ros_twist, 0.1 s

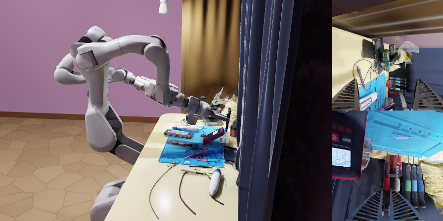R 667 25 109, 88 23 -41, -25 97 0, 12. L 360 250 148, 92 -3 -38, 38 -1 93, 119. Camera 530 -1766 802, -10 93 -34, 99 10 0

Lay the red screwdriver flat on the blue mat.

right_twist: {linear: {x: -0.006, y: 0.004, z: 0.133}, angular: {x: 0.00, y: 0.00, z: 0.00}}
right_gripper: {position: 0.004}
left_twist: {linear: {x: 0.000, y: 0.000, z: 0.000}, angular: {x: 0.00, y: 0.00, z: 0.00}}
left_gripper: {position: 0.119}
